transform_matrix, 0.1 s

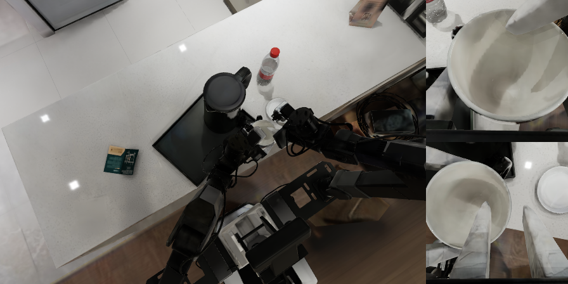R 273 -239 186, 61 13 -78, 19 -98 -1, 31. L 276 -197 143, 18 -89 -43, -98 -20 0, 89. Camera 174 56 955, 20 -12 -97, -51 -86 0
right matrix: 0.768 0.186 0.613 0.273 0.136 -0.983 0.127 -0.239 0.626 -0.013 -0.780 0.186; gripper: 0.031
left matrix: 0.086 -0.980 0.178 0.276 -0.421 -0.198 -0.885 -0.197 0.903 0.001 -0.430 0.143; gripper: 0.089

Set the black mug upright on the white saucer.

right matrix: 0.773 0.195 0.604 0.277 0.147 -0.981 0.128 -0.240 0.618 -0.010 -0.786 0.173; gripper: 0.032
left matrix: 0.086 -0.980 0.179 0.276 -0.420 -0.198 -0.885 -0.197 0.903 0.001 -0.429 0.143; gripper: 0.048
